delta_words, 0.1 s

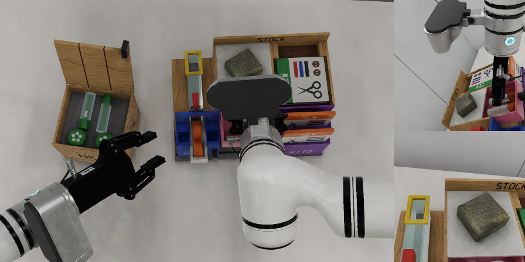R 96 787 260, 7 81 58, 99 -11 3, 21. L -66 711 179, 73 38 57, 27 61 -75, 33. Camera 905, 0 96 28, 100 0 0

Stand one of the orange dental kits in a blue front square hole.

R left 2 down 2 near 1 tipaway 0 close 21 L right 16 down 7 near 23 tipnear 6 ccw 3 tipright 4 open 1
